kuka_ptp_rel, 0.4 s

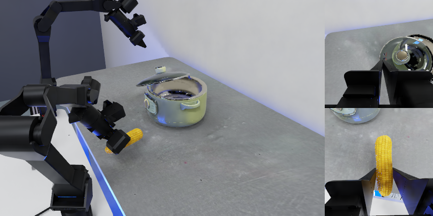R joints 60 63 36 -40 24 44, 175 -134 86, 53 10 -84, 20 -98 2, 31. L joints 0 98 97 -49 6 6, 456 278 252, 64 -10 -76, -15 -99 1, 0. Camera -6 -771 586, 41 76 -50, 88 -47 0

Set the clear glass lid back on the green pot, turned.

R: GRIP(0.0)
L: PTP_REL {A1 -0.37, A2 -0.15, A3 -3.77, A4 4.44, A5 4.51, A6 -1.99}
L: GRIP(71.6)
